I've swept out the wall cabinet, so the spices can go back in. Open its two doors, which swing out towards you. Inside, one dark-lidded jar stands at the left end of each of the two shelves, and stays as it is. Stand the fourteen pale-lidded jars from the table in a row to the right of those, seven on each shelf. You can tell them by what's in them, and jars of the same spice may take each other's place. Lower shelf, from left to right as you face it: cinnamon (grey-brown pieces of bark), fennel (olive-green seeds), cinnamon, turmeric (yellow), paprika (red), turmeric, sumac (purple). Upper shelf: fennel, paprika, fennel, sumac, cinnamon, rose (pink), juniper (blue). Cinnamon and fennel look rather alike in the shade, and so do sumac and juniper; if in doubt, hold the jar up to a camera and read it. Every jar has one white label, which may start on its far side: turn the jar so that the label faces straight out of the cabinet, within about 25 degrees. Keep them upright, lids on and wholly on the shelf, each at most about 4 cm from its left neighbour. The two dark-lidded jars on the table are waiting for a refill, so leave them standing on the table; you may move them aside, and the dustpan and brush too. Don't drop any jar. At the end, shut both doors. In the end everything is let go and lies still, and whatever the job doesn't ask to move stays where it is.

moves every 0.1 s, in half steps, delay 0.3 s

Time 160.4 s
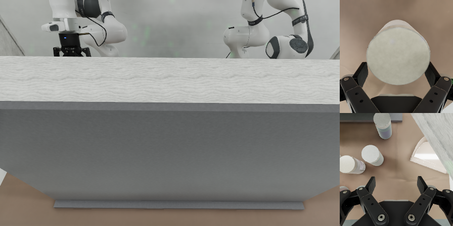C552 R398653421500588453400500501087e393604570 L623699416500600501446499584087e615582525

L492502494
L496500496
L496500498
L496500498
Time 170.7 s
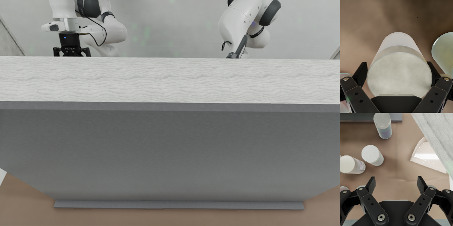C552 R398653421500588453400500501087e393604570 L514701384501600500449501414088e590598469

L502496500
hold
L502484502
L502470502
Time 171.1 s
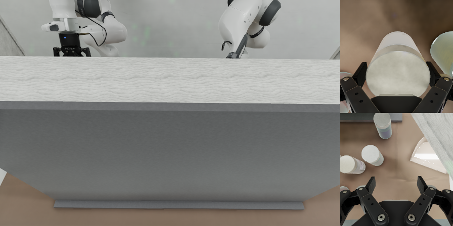C552 R398653421500588453400500501087e393604570 L514701384500600500449500414088e590598469

L504456502
L504448504
L504432506
L502418508
L500420508498506494500
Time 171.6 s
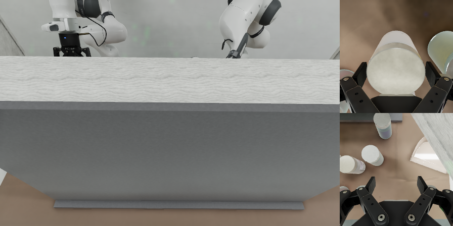C552 R398653421500588453400500501087e393604570 L514697383500600500450500413088e590598470

L500428510496510490500
L496456514490516480500
L498482514484522472500
L498504512476528462500
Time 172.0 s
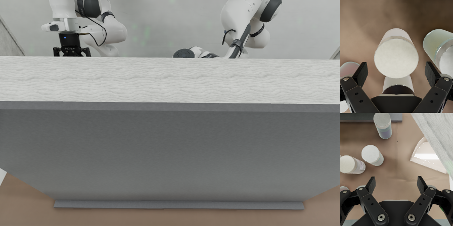C552 R398653421500588453400500501087e393604570 L514686383501600499451500413088e590596473

L496514514470530456500
L496520514464528454500
L496522514462528454500
L496524514460528456500
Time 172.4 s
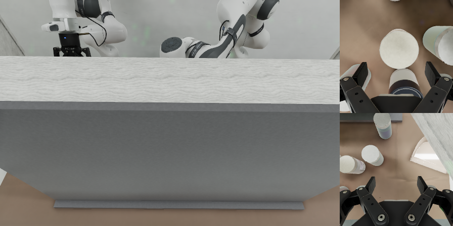C552 R398653421500588453400500501087e393604570 L512681386512599491441500419088e588595476

L500522510460528456500
L500520510458528458500
L500518510458530460500
L498518510456530464500
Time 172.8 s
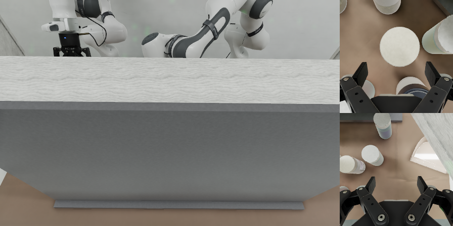C552 R398653421500588453400500501087e393604570 L510683390530591470430500429088e584595479

L496516510456528466500
L498512508462524472500
L498508506466520478500
L500504498478514486500
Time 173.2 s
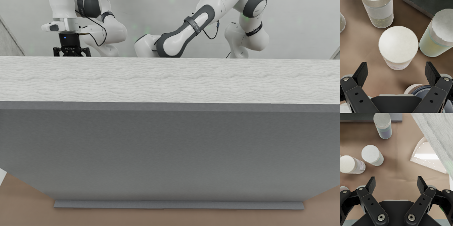C552 R398653421500588453400500501087e393604570 L508686392540575448420501440088e580595482

L504502494486510492500
L504498490490506494500
L504496488492506496500
L502496490492506496500
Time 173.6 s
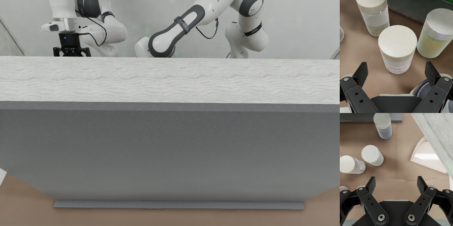C552 R398653421500588453400500501087e393604570 L507687394542563435415501447088e578595484

L500498492492506498500
L500500496494504498500
hold
hold
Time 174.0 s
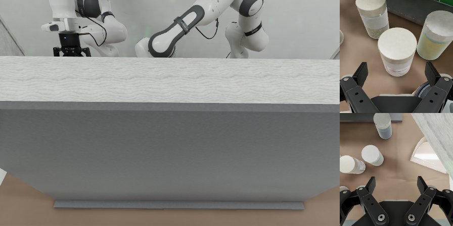C552 R398653421500588453400500501087e393604570 L508687393542561433415501448088e578595484

hold
hold
hold
hold
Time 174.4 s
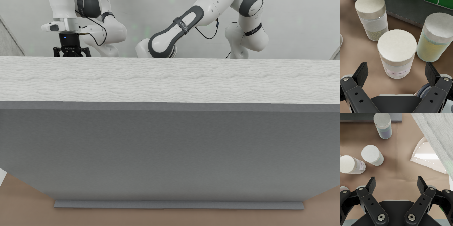C552 R398653421500588453400500501087e393604570 L508687393542560432414501448088e578595484

hold
L508510486
L516522472
L524534458
L530546448
L526548448
L520550452
L514548458
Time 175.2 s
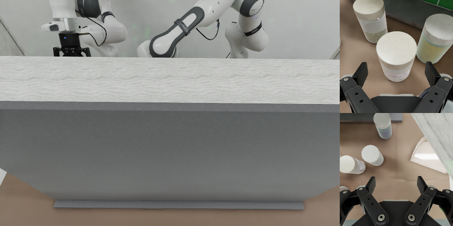C552 R398653421500588453400500501087e393604570 L510689390541559431414500449088e578595484

L512544462
L512540466
L512538466
L508530474
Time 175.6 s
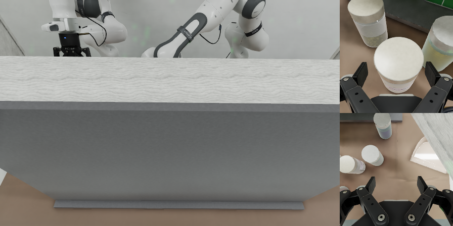C552 R398653421500588453400500501087e393604570 L514693384541560431414500449088e579596481

L502524480
L498518486
L496514488
L496514488
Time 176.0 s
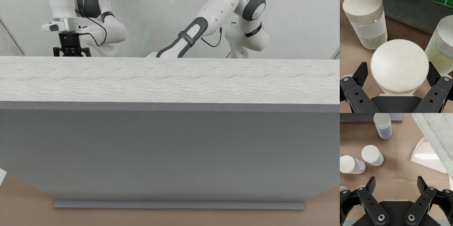C552 R398653421500588453400500501087e393604570 L516697381541560431414501449088e579597479

L496514488
L496514490
L496510490
L496506492
L496500494
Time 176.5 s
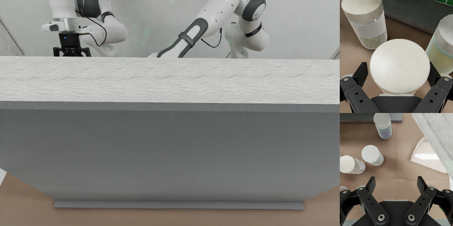C552 R398653421500588453400500501087e393604570 L516698381541560431414501449088e578598479

L496498496
hold
hold
hold
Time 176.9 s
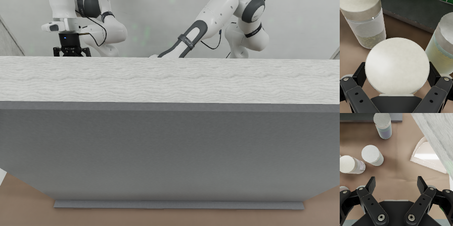C552 R398653421500588453400500501087e393604570 L516699380541560432414501449088e578599477

hold
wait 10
L502500502500500500460
L502500502500500500460
L502500502500500500460
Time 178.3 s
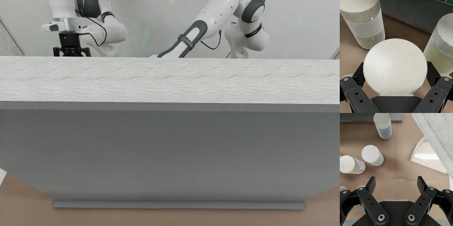C552 R398653421500588453400500501087e393604570 L516699379541560432414500448088e578599477

L502500502500500500460
L502500502500500500460
L502500502500500500460
hold
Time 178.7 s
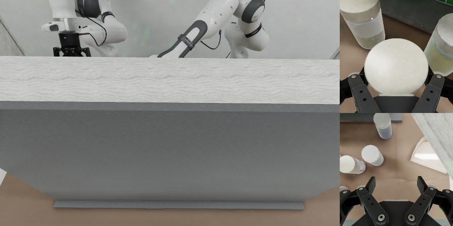C552 R398653421500588453400500501087e393604570 L516699379541560432414500449076e578599477

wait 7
L502472502
L502446502
L502410498500502500490
L504376492500504500490
L510344480502510500490
L516328468502516502490
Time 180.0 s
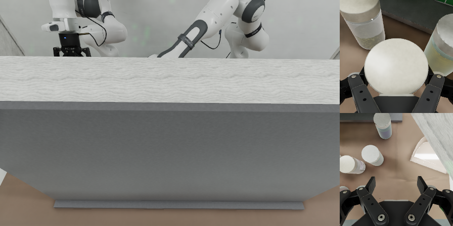C552 R398653421500588453400500501087e393604570 L515697379541560431414500449076e579597479

L526326448502526502490
L530332434502534504490
L541354416502544504490
L551374404502550504490
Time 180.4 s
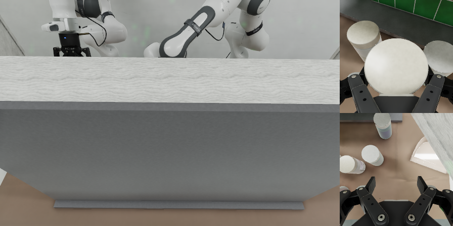C552 R398653421500588453400500501087e393604570 L516679376537559428411501455076e584593483

L555404404502550502490
L553424408502548502490
L539446426502540502490
L528458440500532502490
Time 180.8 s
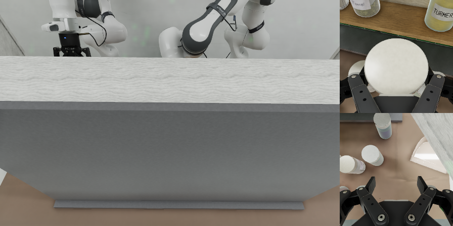C552 R398653421500588453400500501087e393604570 L521658362519560422403501477076e593588489

L510468464500520502490
L498472482500512502490
L490474492500506504490
L490474494
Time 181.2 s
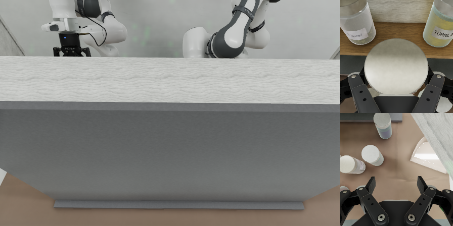C552 R398653421500588453400500501087e393604570 L529653350503561420400502498076e599586489

L492474494
L492474494
L496474492
L498476492
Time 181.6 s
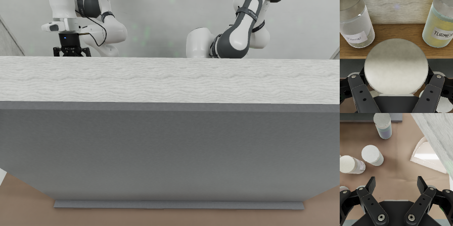C552 R398653421500588453400500501087e393604570 L529653350501561421400502500076e599586489

L500482494
L502492496
L504498498
L504504498
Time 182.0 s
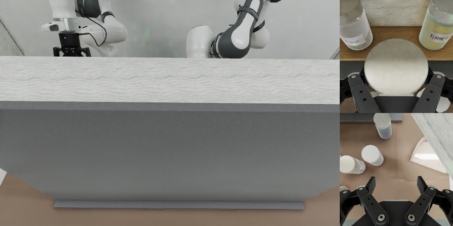C552 R398653421500588453400500501087e393604570 L528650349499561421400500501076e599586489

L502504500
hold
hold
hold
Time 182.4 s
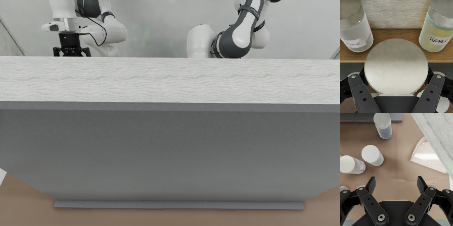C552 R398653421500588453400500501087e393604570 L528649349499560420400500501076e599586489

L500504478
L500506456
L498506430
L493508410
L487510396
L481514392
L479514390
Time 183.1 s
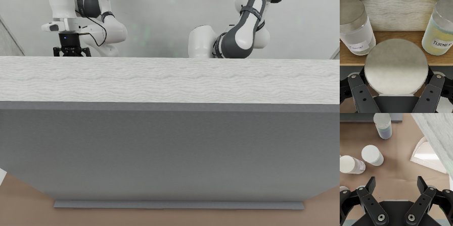C552 R398653421500588453400500501087e393604570 L530649345500561420400501500076e599587487

L479512392
L481510396
L483510398
L483512424
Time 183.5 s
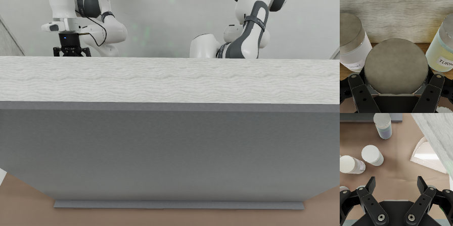C552 R398653421500588453400500501087e393604570 L530649333500561421400501500076e597592477

L484516448
L486520470
L488518484
L488514490
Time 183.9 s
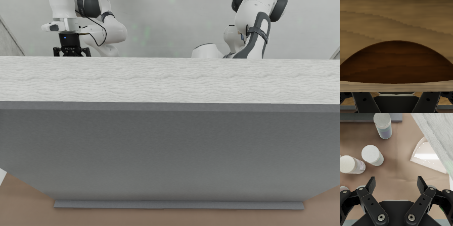C552 R398653421500588453400500501087e393604570 L530650321499561420400500501076e595597469

L488510490
L488508490
L488508490
L488508490
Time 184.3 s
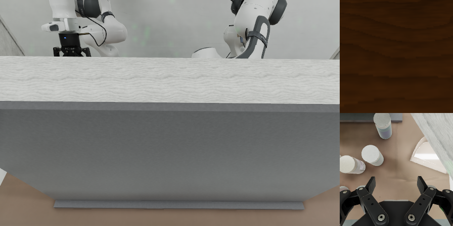C552 R398653421500588453400500501087e393604570 L529652320499561421400500501076e594599467

L488508490
L490508490
L492506492
L496504494
L500504496
L502504500
L504504502
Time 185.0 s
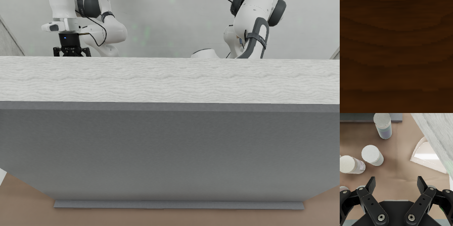C552 R398653421500588453400500501087e393604570 L528652319499561421400500501076e593600466

L504504502
L504504502
L504504502
L504502502
L504502502
L504502502
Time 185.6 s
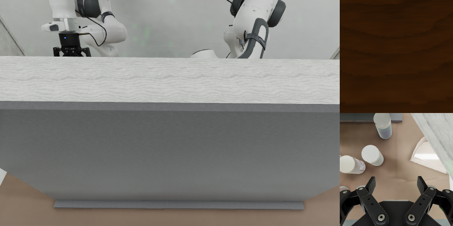C552 R398653421500588453400500501087e393604570 L527652318499561420400500502076e593600465

L504502502
L504502502
L504502502
L504502502
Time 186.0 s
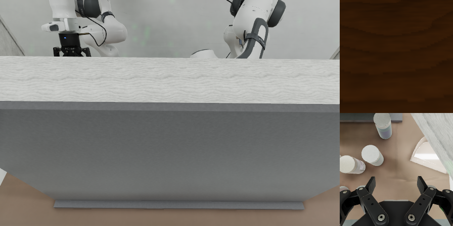C552 R398653421500588453400500501087e393604570 L527652318499560420400500501076e593600465

L504502502
L504502502
L504502502
R512512498504508498500 L504502502500500500514
R524522494508516498500 L504502502500500500512
R546542488516530498500 L504502502500500500512
R564558482522540498500 L502502502500500500508
R586578471530554496500 L494500504
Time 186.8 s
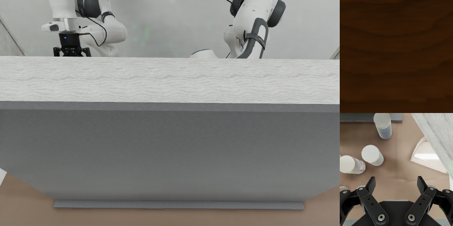C552 R398653421499588453400500501087e393603570 L528652318499560420400500501078e593600465

R602590463536564492500 L492498504
R618596455540574488500 L494492512
R630592449542578486500 L498484520
R644586447540582482500 L500476530
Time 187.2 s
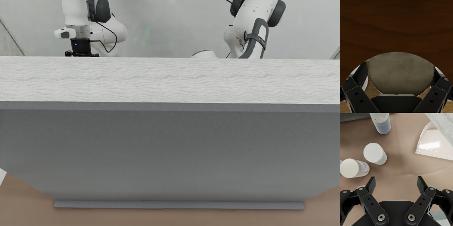C552 R408661421493592461402502521087e398598564 L529653318500561421400500500088e593600465

R654580447536586480500 L502470538
R658568451530584478500 L502466546
R658556457526582478500 L502466550
R644538467520574482500 L502456566
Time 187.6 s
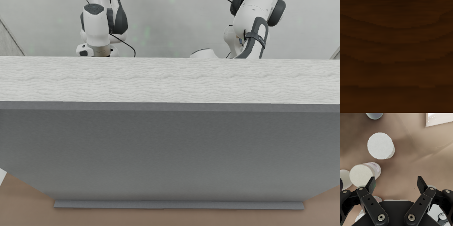C552 R428675417490598481418502557087e407586544 L528652319500560420400500500088e593599466

R632524475516566484500 L503448580
R608510481512552488500 L515444600504498500500
R590502485510542490500 L529444616508498500500
R558498490508528494500 L561462626514496500500
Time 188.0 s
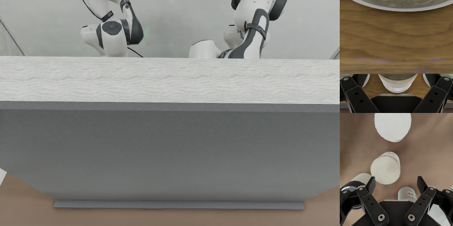C552 R450684413496600495447502585087e413581525 L528646325499559420400500501088e595595472

R536498492506518496500 L587478629520496500500
R522500492506510498500 L615496633526498498500
R516502494506506498500 L633504633528498498500
R516502494504506498500 L641508635526498498500
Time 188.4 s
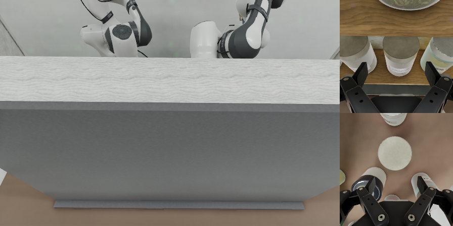C552 R461685412499600498464502593087e415580518 L531638338500561421400499499088e599588484

R516502494504506498500 L641510637526498498500
R514502494 L635510639524500500500
R512504494 L631510639524502500500
R508502496 L627512637522504502500
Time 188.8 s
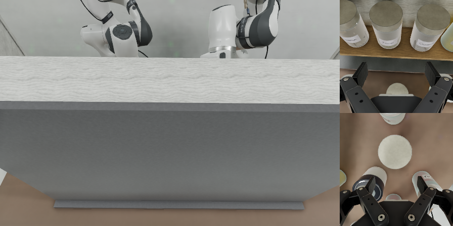C552 R461684412500600499466501594087e415580517 L550638355503571429400499495088e605583502

L623512637522504502500
L617516635520506502500
R498498502 L613516635518508504500
R498498504 L611518633516510504500
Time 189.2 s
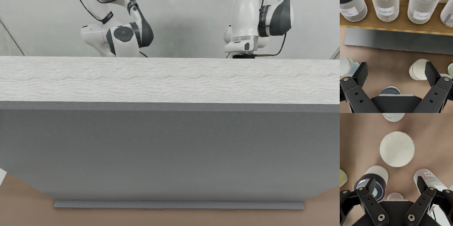C552 R463685411500600500468500595087e416580515 L571641372506579438400501491088e613582521

R498498504 L609520631516512506500
R498498504 L607522631514514506500
R496498504 L605524629512514506500
R496498504 L603526625508516506500
